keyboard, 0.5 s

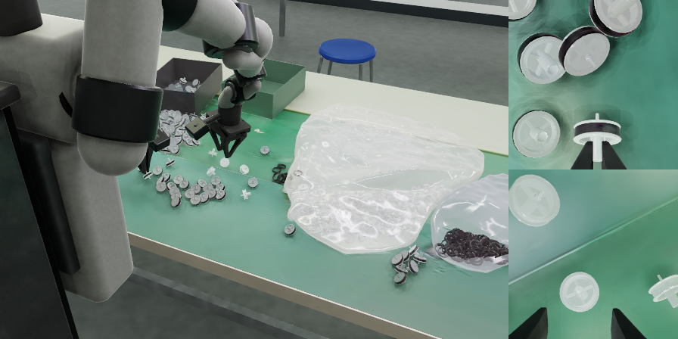R -73 649 1065, -13 99 7, -61 -14 78, 32. L -263 664 1004, 16 98 -12, -66 2 -75, 4. Camera 692, 0 55 83, 100 0 0

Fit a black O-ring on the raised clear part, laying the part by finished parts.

R> f2 L> f2 s1 j1 x4
